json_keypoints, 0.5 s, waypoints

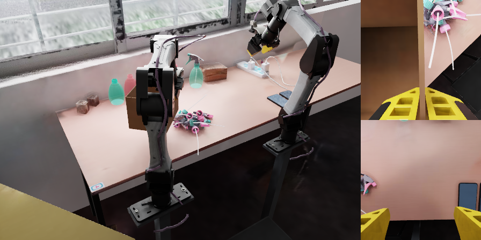R 280 -355 304, 48 0 -88, -1 -100 0, 71. L 243 119 227, 20 -22 -95, -72 -70 1, 3. Camera -559 590 739, 71 -45 -55, -54 -84 0
{"right": {"points": [222.2, -354.7, 409.4, 280.3, -309.3, 304.3, 279.5, -400.5, 304.1]}, "left": {"points": [218.8, 145.7, 341.4, 234.6, 110.8, 227.1, 251.3, 127.1, 226.9]}}

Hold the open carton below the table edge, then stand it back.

{"right": {"points": [235.3, -333.0, 396.3, 292.0, -288.2, 290.5, 291.3, -378.2, 290.3]}, "left": {"points": [147.4, 109.1, 351.7, 159.9, 70.0, 238.5, 176.7, 80.8, 238.4]}}
